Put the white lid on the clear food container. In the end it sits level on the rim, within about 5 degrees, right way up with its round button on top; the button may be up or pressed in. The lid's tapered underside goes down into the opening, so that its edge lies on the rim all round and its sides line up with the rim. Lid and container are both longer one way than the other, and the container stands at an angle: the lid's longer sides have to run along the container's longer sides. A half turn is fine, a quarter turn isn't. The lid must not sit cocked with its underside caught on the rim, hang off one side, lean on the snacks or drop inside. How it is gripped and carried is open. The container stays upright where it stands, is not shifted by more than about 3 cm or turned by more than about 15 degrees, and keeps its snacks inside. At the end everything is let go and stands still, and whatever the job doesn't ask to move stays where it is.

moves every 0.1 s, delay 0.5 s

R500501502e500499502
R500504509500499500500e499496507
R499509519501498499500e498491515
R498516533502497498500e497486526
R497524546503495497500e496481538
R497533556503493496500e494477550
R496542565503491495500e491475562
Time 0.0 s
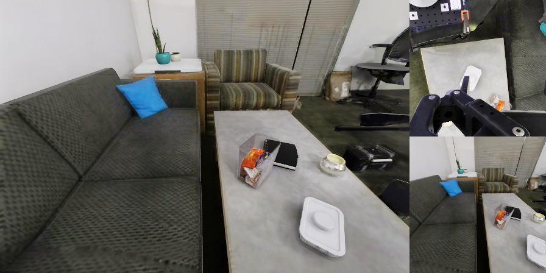C532 R606437271472595484404475515088e639386165

R496550572503489494500e489476572
R494558578504487493500e486478582
R493567582504486492500e483482591
R490576583504484492500e480489598
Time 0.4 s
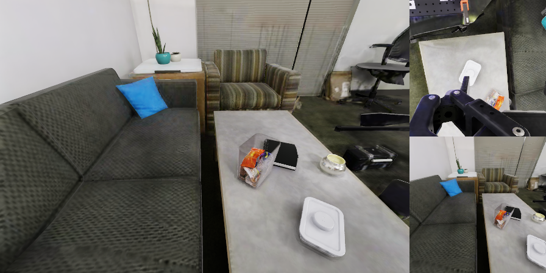C532 R605441279473595486404475513088e638383171

R489587582504482492500e477497604
R487596578504480492500e474506607
R485606573504478492500e471516608
R483613566504477492500e470527607
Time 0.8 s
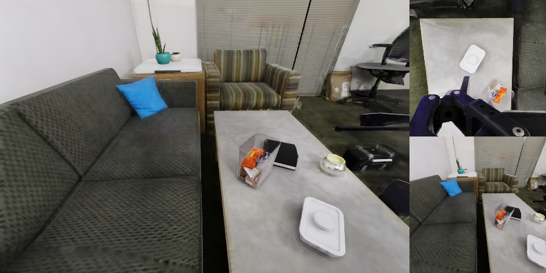C532 R603457298479597488402479503088e635377188

R482620557504476493500e468538604
R481624547504475494500e467547599
R481627537504474495500e467556592
R482627527504474496500e468564584
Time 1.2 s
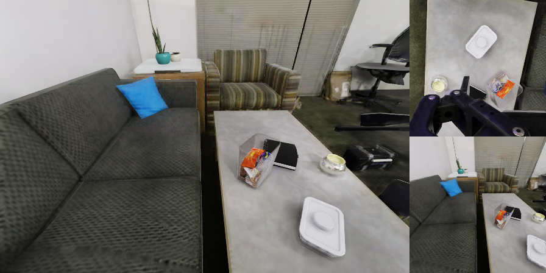C532 R600483319488599491402487486088e629376215

R483626517504474497500e469570576
R483623507504474498500e471574567
R483617497504475499500e473576557
R484610490504476500500e475576547
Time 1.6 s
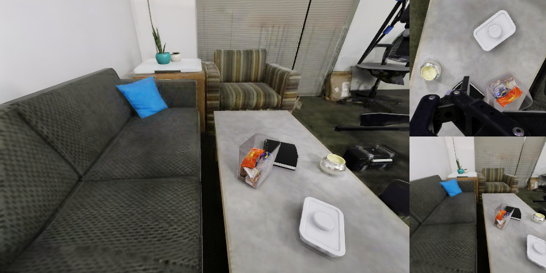C532 R594519332496600493407494463088e620385243

R486601484503477500500e478574538
R488590481503479501500e482570530
R489579481503481501500e485564523
R491566482503484502500e489556517
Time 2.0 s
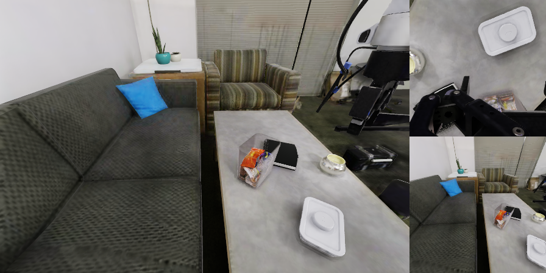C532 R590557332501600496419498441088e611403264

R493553485503487502500e491547512
R494540490503489502500e494536508
R494525497502492502500e497525505
R495513503502495502500e499514503
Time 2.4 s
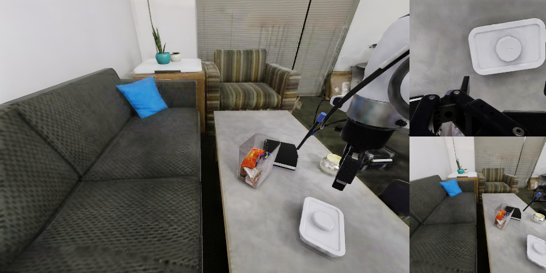C532 R587587323502600497433499425088e604423275

R495504508502497501500
R496500509502498501500
R496499508
R497499507
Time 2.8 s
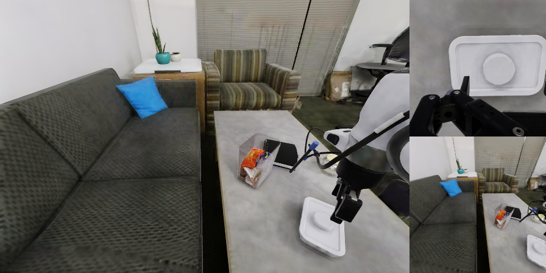C532 R586604315501600498443499418088e601437279

R497499506
R497499506
R498499505
R498499505
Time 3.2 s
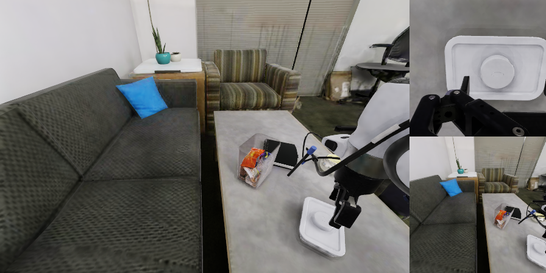C532 R585606315501600498445499416088e601440280

R498499504
R498500504
R498500504
R498500503
R498500503
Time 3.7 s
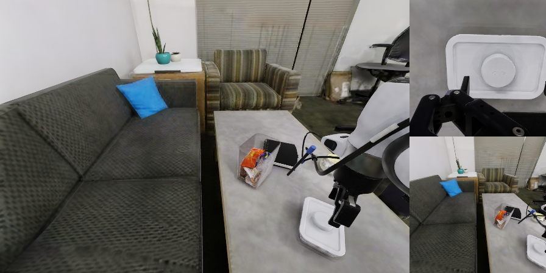C532 R585606316501600499445499416088e600440280

R498500502
R498500502
R499500502
R499500502
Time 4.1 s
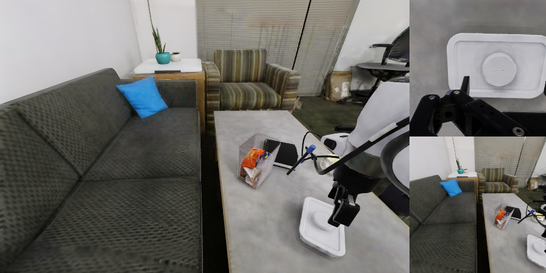C532 R585606316501600499446500416088e600440280

R499500502
R499500502
R499500502
R499500502
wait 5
R500509500
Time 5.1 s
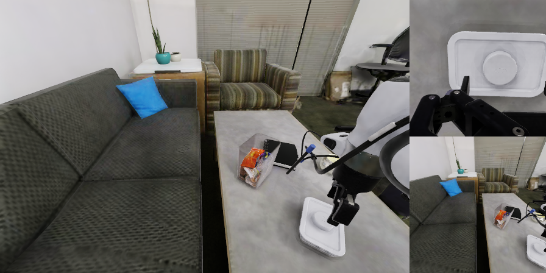C532 R585606317500600500446500416088e600440280

R501517499
R501523500
R501524500
R501522501
R500518502501501500500
R500515503
R500509503
R500508503
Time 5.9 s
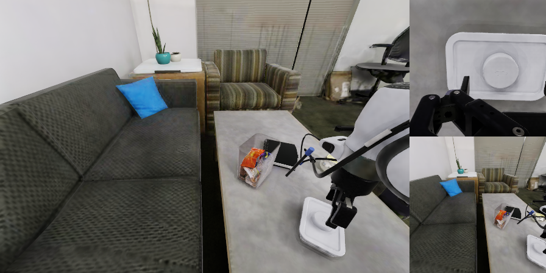C532 R585609316500600499446500416088e600443280

R500508502
R500509502
R500509501
R500507501
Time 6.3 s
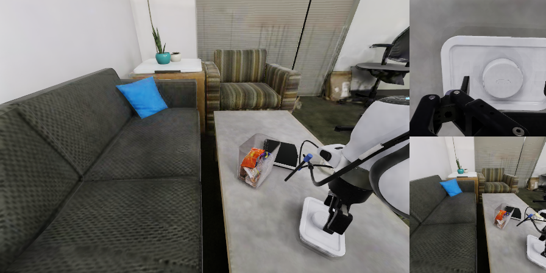C532 R585615316500600500445500416088e600448281

R500504501
R500502501
hold
hold
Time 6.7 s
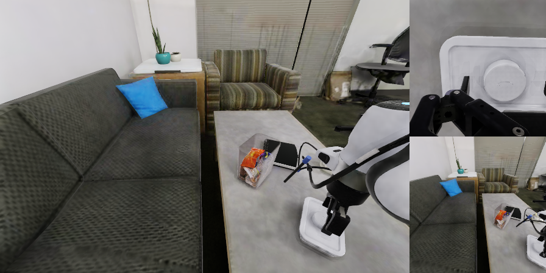C532 R585617316500600500445500416088e600450281

hold
R500500501500501500460
R501500501500501500460
R501500500500500500460
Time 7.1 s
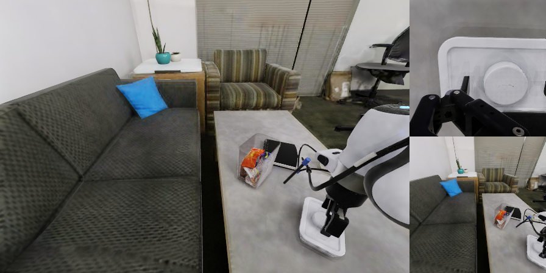C532 R585618316500600500445500416088e600452281

R501500500500500500460
R501500500500500500460
R501500500500500500460
R501500500500500500460
R501500500500500500460
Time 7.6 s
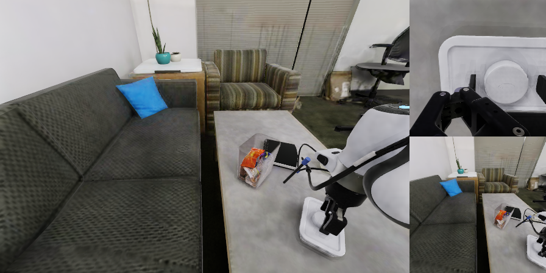C532 R585618317500600500445500416069e600452281

R501500500500500500460
hold
hold
hold
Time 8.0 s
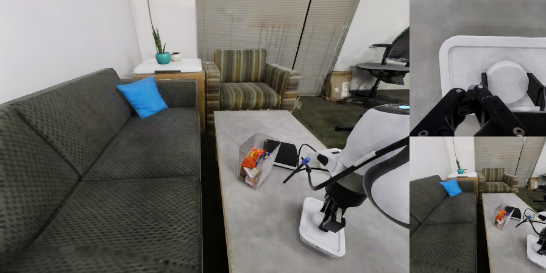C532 R585618317500600500445500416050e600452281

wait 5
R501490500
R501479500
R501460500
R501441499
R501424497
R501412494498501499490
R503429490497501499490
R502428490496502499490
R500427492496503498490
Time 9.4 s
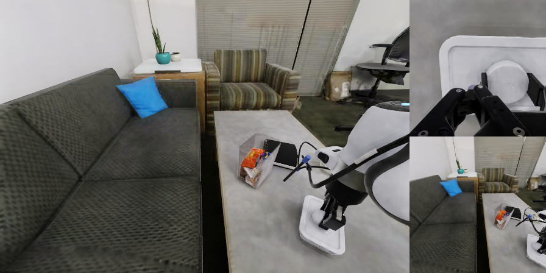C532 R585616318500600501445501416050e600449281

R493427503496504499490
R486426514496505499490
R480441522496506499490
R476457526496506499490
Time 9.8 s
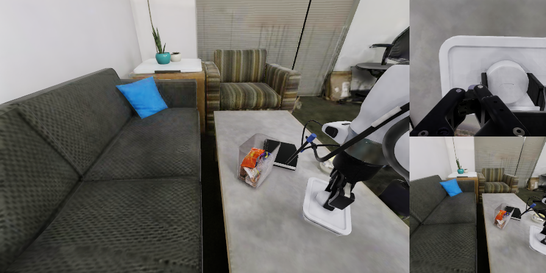C532 R584598321499600504445502417050e601433278

R473473527496506499490
R471486530496505499490
R470494533497505499490
R471499536497505499490
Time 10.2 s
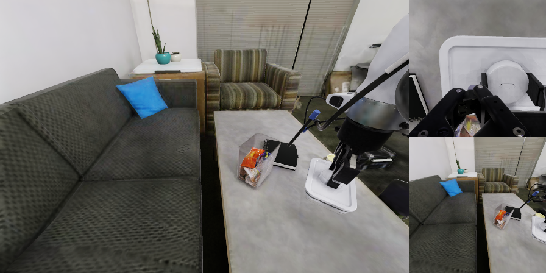C532 R582581326499600503443502418050e603420274

R470503539497506499490
R470504540497506499490
R469504541498505499490
R468504542498505499490
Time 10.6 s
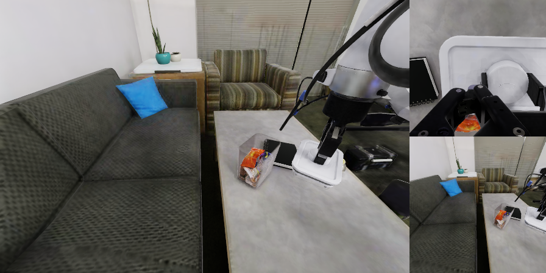C532 R575572335499600502440501420050e603417271

R467504542498505499490
R468504541497505499490
R475503530497504499490
R477503526497503499490
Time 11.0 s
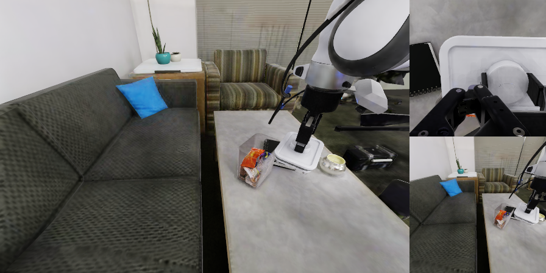C532 R568572347499600502437501422050e600423273

R479503522498502499490
R479501521498502499490
R480500519498502499490
R481499516498502499490
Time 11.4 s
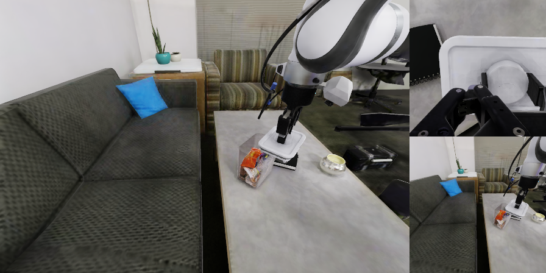C532 R561573358499600502434501424050e598431276

R484498511498502499490
R486498508498502499490
R487497507497502499490
R488497506497502499490
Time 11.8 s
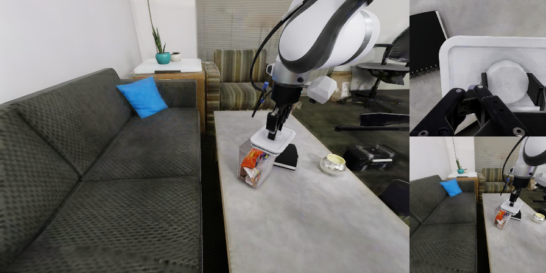C532 R557575365500600502434501425050e596439278

R487496507498502499490
R487496507
R488496504
R490496501
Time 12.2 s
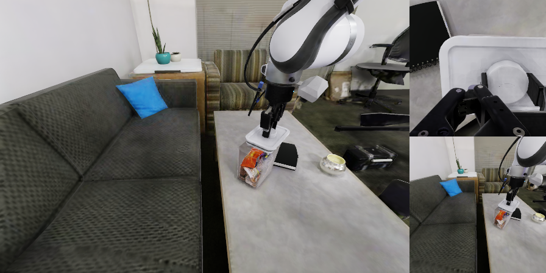C532 R554576369500600502433501425050e596444278

R492496499497501499490
R493495498497501499490
R493494498497501499490
R493494497
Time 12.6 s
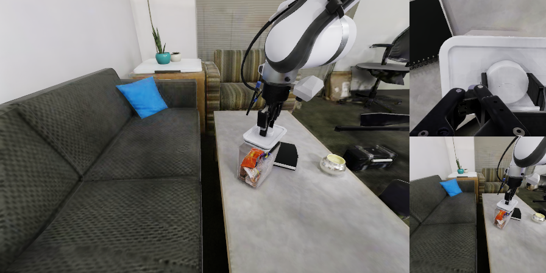C532 R553576372500600502433501426050e595448279

R493494497
R493494496
R493494496
R493494496
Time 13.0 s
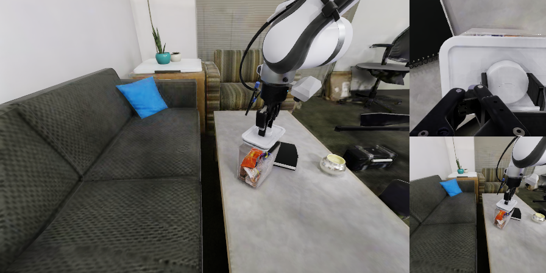C532 R552576373500600502433501426050e595450279

R493494496
R493494496
R494494497
R495496498
R498498499
hold
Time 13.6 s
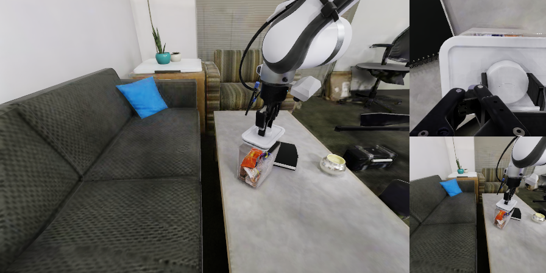C532 R552576373500600502433501426050e595450279

hold
hold
hold
hold
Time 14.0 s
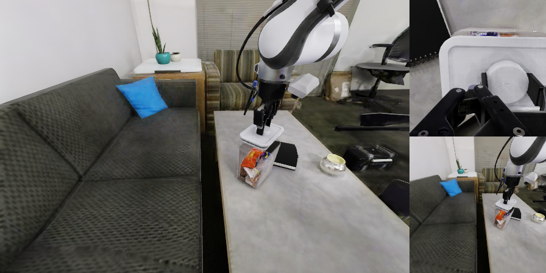C532 R550575372500600500433500426050e594450278

hold
hold
R500503500
R501506500
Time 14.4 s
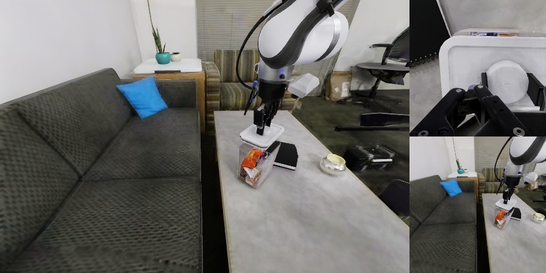C532 R550575372501600500433500426050e594450278

R501507500
R501509500
R500509500
R500508501
R500508502
R500509502
R500508502
R500508502
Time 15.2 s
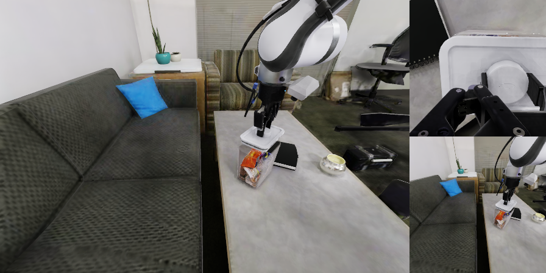C532 R551577371501600499432500426050e594451279

R500509503
R499508503
R499509504
R499509504
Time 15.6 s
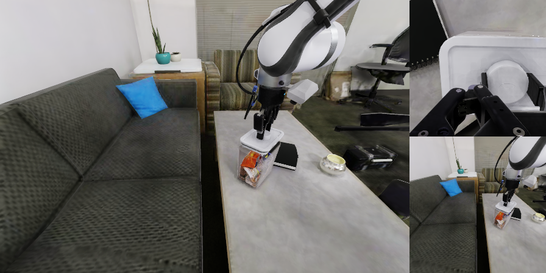C532 R551579371501600499433500426050e594453279

R499508503
R500509503
R500509503
R500508503
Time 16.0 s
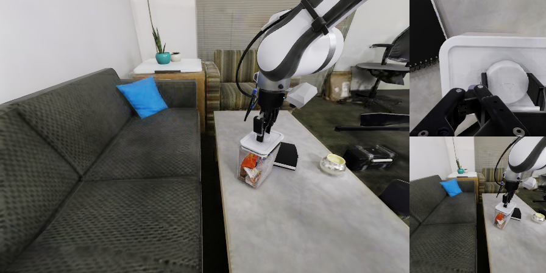C532 R551581371501600499433500426050e594455279

R500509503
R500510503
R500509503
R500507502
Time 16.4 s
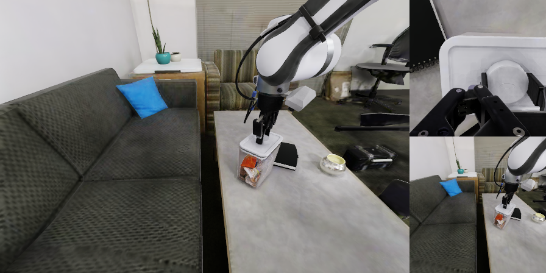C532 R551584371501600499433500426050e594458279

R500505502
R501504501
R501504501
R501504501
